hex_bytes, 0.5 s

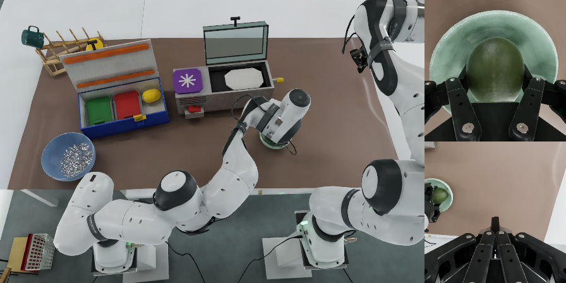R 489 788 658, 1 100 0, 99 -1 11, 0. L 265 1125 587, -2 99 13, -14 -13 98, 62. Camera 1163, 0 90 44, 100 0 0

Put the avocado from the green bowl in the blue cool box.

800800800800800800FFF80580F77A8128097FFBE4
